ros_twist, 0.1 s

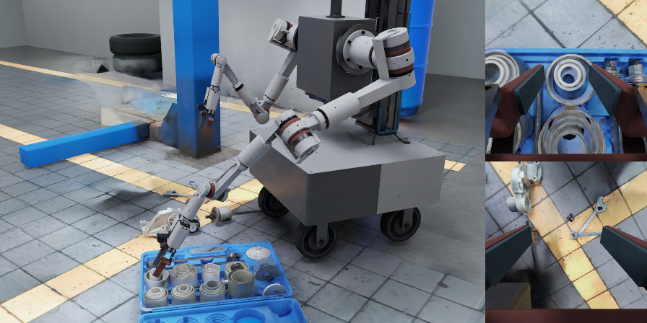R 396 -402 360, 28 1 -96, -1 -100 -1, 78. L 731 215 100, 51 -8 -86, -16 -99 0, 55. Camera 935 1620 980, -32 -88 -34, -94 34 0

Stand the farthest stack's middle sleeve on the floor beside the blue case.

right_twist: {linear: {x: 0.000, y: 0.000, z: 0.000}, angular: {x: 0.00, y: 0.00, z: 0.00}}
right_gripper: {position: 0.078}
left_twist: {linear: {x: -0.001, y: 0.004, z: -0.033}, angular: {x: 0.00, y: 0.00, z: 0.00}}
left_gripper: {position: 0.053}
